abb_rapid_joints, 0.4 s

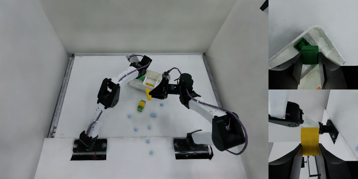R joints 16 74 37 22 -64 70, 233 -61 237, 16 98 -11, 10 -13 -99, 30. L joints -38 141 125 -42 -33 -64, 506 1 68, 68 16 -72, 48 -83 27, 31. Camera -179 38 963, 52 0 -86, -1 -100 0
T_ROB_R: MoveAbsJ [16.5,73.9,37.1,22.4,-63.5,69.9], vmax, fine, tool0;
T_ROB_R: g_MoveTo 30.2;
T_ROB_L: MoveAbsJ [-37.6,141.4,124.6,-41.8,-33.1,-63.7], vmax, fine, tool0;
T_ROB_L: g_MoveTo 31.3;

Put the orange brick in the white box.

T_ROB_R: MoveAbsJ [16.5,73.9,37.1,22.4,-63.7,69.8], vmax, fine, tool0;
T_ROB_R: g_MoveTo 0.0;
T_ROB_L: MoveAbsJ [-38.1,141.7,124.2,-42.4,-33.2,-64.1], vmax, fine, tool0;
T_ROB_L: g_MoveTo 0.0;
